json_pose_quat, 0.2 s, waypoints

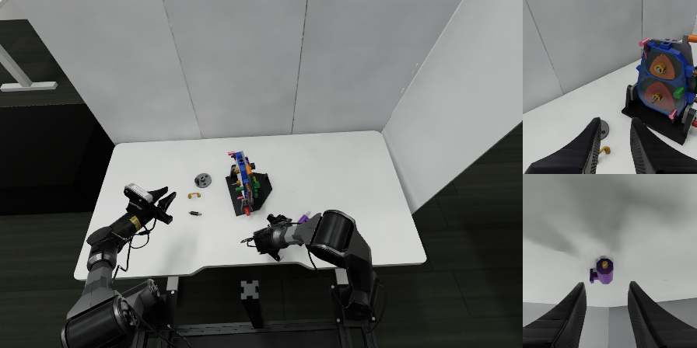R 241 -141 48, 50 -47 -73, 69 72 0, 34. L 278 245 237, 81 -49 -32, -55 -83 -13, 24. Camera -154 -43 970, 56 1 -83, -2 -100 -2
{"right": {"position": [0.241, -0.141, 0.048], "rotation": [0.344, 0.347, 0.862, -0.135], "gripper": 0.034}, "left": {"position": [0.278, 0.245, 0.237], "rotation": [0.119, 0.767, -0.270, 0.570], "gripper": 0.024}}

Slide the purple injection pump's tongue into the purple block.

{"right": {"position": [0.243, -0.144, 0.051], "rotation": [0.353, 0.349, 0.857, -0.141]}}
